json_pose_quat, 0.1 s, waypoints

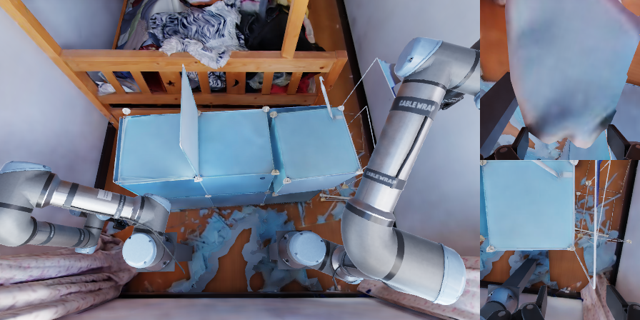R 362 -592 1149, 0 0 -100, 11 -99 0, 66. L 189 562 382, -1 -40 -92, 95 28 -14, 86. Camera -31 -54 1786, 37 -1 -93, -2 -100 0
{"right": {"position": [0.362, -0.592, 1.149], "rotation": [0.000, -0.998, -0.055, 0.000], "gripper": 0.066}, "left": {"position": [0.189, 0.562, 0.382], "rotation": [0.114, 0.574, 0.793, -0.170], "gripper": 0.086}}

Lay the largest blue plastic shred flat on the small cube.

{"right": {"rotation": [0.002, -0.998, -0.056, 0.000]}, "left": {"position": [0.200, 0.579, 0.530], "rotation": [0.114, 0.592, 0.776, -0.185], "gripper": 0.076}}
